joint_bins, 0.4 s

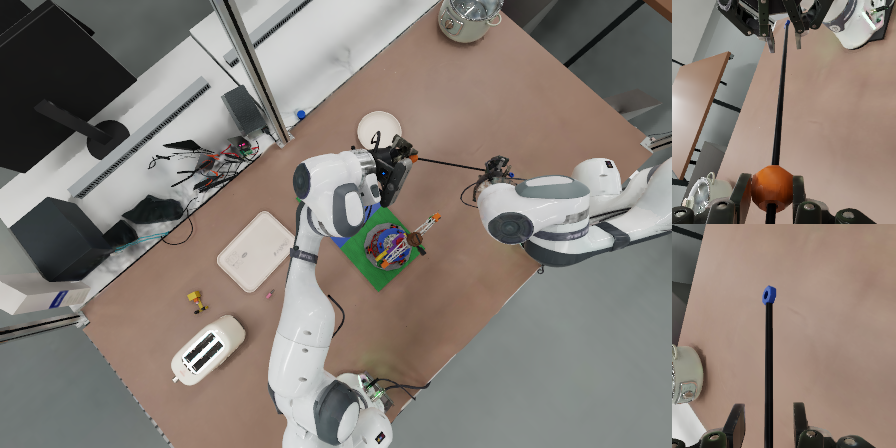R joints 46 -15 11 -118 -29 77 -149, 307 -290 413, 22 -62 -76, -38 66 -65, 34. L joints -5 41 -61 -70 -16 126 129, 482 -129 477, -27 -81 -52, -33 59 -74, 28. Camera 409 205 1181, 10 -9 -99, -68 -74 0

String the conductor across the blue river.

128 127 128 127 128 129 128 0 128 128 128 128 128 128 128 0
